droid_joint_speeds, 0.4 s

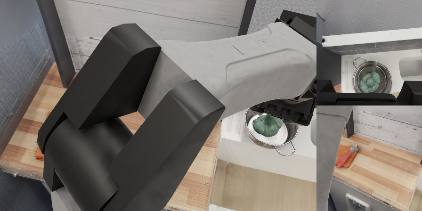R joints -38 109 85 -38 -17 -27, 361 -241 91, 53 -5 -84, -10 -99 -1, 39. Camera -12 -128 603, 55 14 -82, 25 -97 0

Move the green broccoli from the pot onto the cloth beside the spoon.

[0.00, 0.00, 0.00, 0.00, 0.00, 0.00, 0.45]
